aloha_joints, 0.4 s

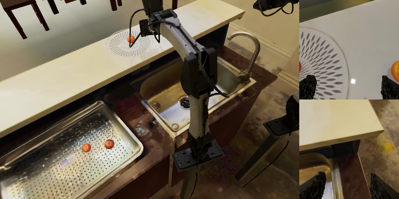R joints -7 92 106 -51 -7 -6, 446 -260 366, 81 3 -59, 4 -100 0, 51. L joints 6 105 111 -43 14 9, 515 249 326, 80 -15 -59, -17 -98 1, 71. Camera -278 487 814, 62 -15 -77, -31 -95 -6
[0.111, 1.826, 1.933, -0.750, 0.238, 0.154, 0.76, -0.118, 1.598, 1.850, -0.884, -0.122, -0.098, 0.55]

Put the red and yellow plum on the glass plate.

[0.015, 1.750, 1.887, -0.799, 0.287, 0.204, 0.85, -0.118, 1.598, 1.850, -0.884, -0.122, -0.098, 0.54]
